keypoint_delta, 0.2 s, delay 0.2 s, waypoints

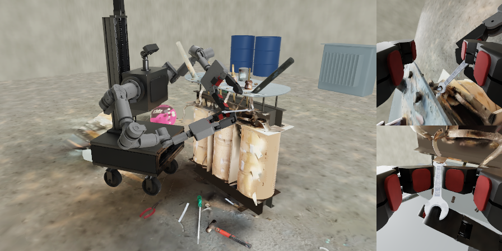R 283 506 1597, 91 -36 20, -21 1 98, 2. L 249 418 1568, 39 45 -80, -51 83 22, 106. Camera 1199, 0 34 94, 100 0 0

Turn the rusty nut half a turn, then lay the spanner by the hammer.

R498500508501499495504499487 L499500504500500501499500500
